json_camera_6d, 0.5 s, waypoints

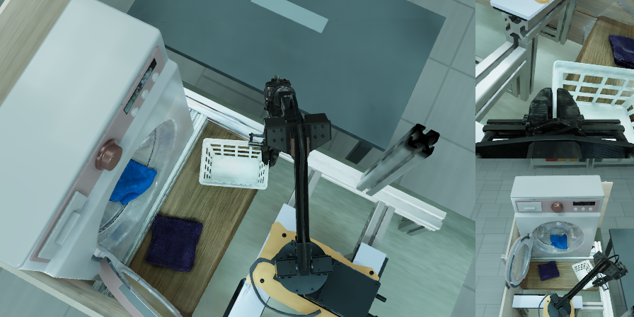R 66 6 1114, -14 97 20, -98 -11 -15, 7. Camera 1147, 0 -25 -97
{"arm": {"position": [0.066, 0.006, 1.114], "rotation": [0.127, 0.220, -0.967, -0.982, -0.111, -0.154], "gripper": 0.007}}

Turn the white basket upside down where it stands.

{"arm": {"position": [0.042, 0.037, 1.059], "rotation": [-0.113, 0.680, -0.724, -0.993, -0.104, 0.058], "gripper": 0.000}}
